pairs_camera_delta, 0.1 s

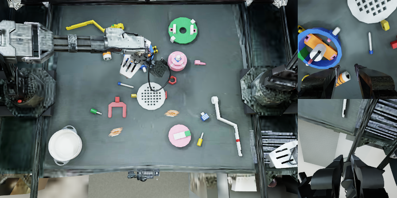R 397 194 782, -6 48 88, 96 -21 19, 13. L -71 -137 944, -16 12 98, -46 87 -18, 25. Camera 990, 0 -24 -97

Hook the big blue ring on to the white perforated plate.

R: rotation rx=+0.0 ry=-0.1 rz=+0.1 grip=-1 | L: position x=+8 y=-13 z=+34 rotation rx=+0.1 ry=-2.6 rz=-0.8 grip=+1
